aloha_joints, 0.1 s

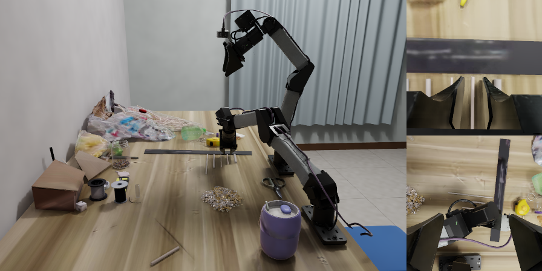R joints -10 77 126 -87 -6 -10, 249 -271 425, 78 -5 -62, 0 -100 7, 87. L joints -66 154 135 -26 22 20, 219 -382 23, -7 -75 -66, -100 9 0, 25. Camera 424 1114 597, -6 -95 -31, -100 6 0
[-1.148, 2.693, 2.360, -0.452, 0.382, 0.350, 0.29, -0.182, 1.351, 2.194, -1.512, -0.098, -0.171, 1.00]

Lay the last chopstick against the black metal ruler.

[-1.148, 2.695, 2.373, -0.468, 0.386, 0.347, 0.30, -0.182, 1.351, 2.194, -1.512, -0.098, -0.171, 1.00]
